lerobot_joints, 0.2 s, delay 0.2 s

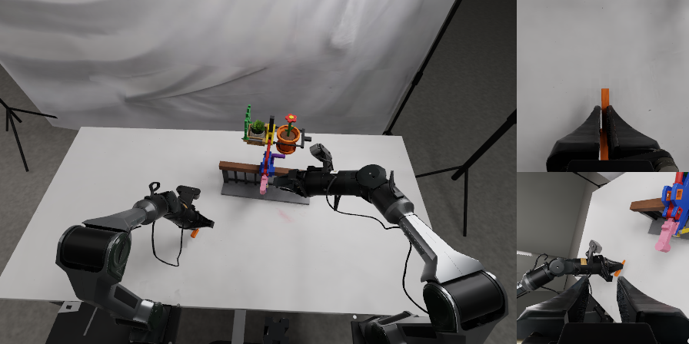R joints 3 87 -64 68 52 -22, 302 -23 291, 24 86 -46, 25 -51 -82, 30. L joints -4 95 -40 -22 30 25, 283 230 55, 20 -21 -96, -23 -96 16, 7. Camera -98 10 910, 57 4 -82, 6 -100 0
{"right_j1.pos": 2.7, "right_j2.pos": 86.5, "right_j3.pos": -64.1, "right_j4.pos": 68.0, "right_j5.pos": 51.7, "right_j6.pos": -22.1, "right_grip.pos": 30, "left_j1.pos": -4.2, "left_j2.pos": 95.3, "left_j3.pos": -39.8, "left_j4.pos": -22.3, "left_j5.pos": 29.6, "left_j6.pos": 25.3, "left_grip.pos": 7}

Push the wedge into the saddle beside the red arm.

{"right_j1.pos": -2.3, "right_j2.pos": 88.7, "right_j3.pos": -69.6, "right_j4.pos": 69.7, "right_j5.pos": 62.3, "right_j6.pos": 13.2, "right_grip.pos": 31, "left_j1.pos": -3.7, "left_j2.pos": 90.1, "left_j3.pos": -52.3, "left_j4.pos": -44.3, "left_j5.pos": 48.2, "left_j6.pos": 4.6, "left_grip.pos": 0}
